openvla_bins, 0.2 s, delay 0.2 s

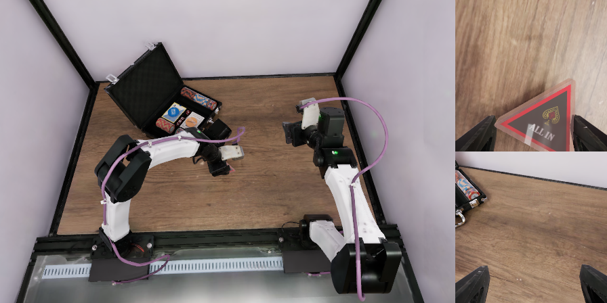R 216 -93 841, -25 -46 85, 95 -27 14, 70. L -13 53 988, 35 38 85, 26 84 -48, 57. Camera 923, -1 -49 -87

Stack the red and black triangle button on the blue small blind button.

128 128 128 128 128 128 200 105 104 136 126 118 112 131
